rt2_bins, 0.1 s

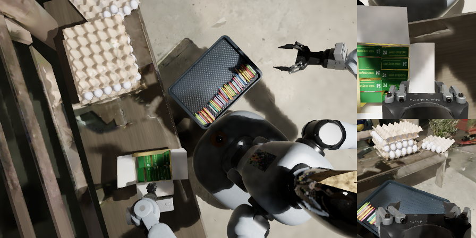R 279 -391 245, 74 35 -57, 41 -91 -2, 85. L 317 383 151, -1 -1 -100, -72 69 0, 50. Camera 404 111 1242, 3 -4 -100, -78 -63 0

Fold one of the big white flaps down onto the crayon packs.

0 128 128 128 128 128 128 41 136 120 132 128 128 128 130
